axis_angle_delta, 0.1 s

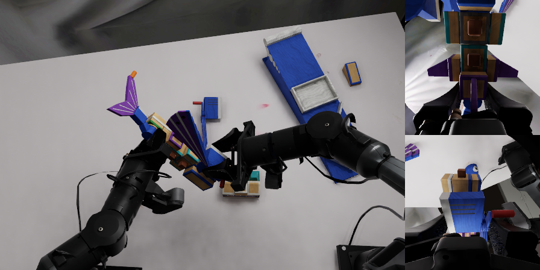R 222 21 228, 8 88 -46, -90 27 34, 59. L 268 134 263, 89 -30 -34, -1 73 -68, 31. Camera -4 -1 843, 42 6 -91, -8 -99 -10

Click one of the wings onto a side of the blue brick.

right position: -0.1 0.1 -0.9; rotation: -0.57 0.81 -0.14 1.4; gripper: 1.8
left position: 0.0 0.0 0.0; rotation: 0.92 -0.30 -0.24 0.1; gripper: 0.0
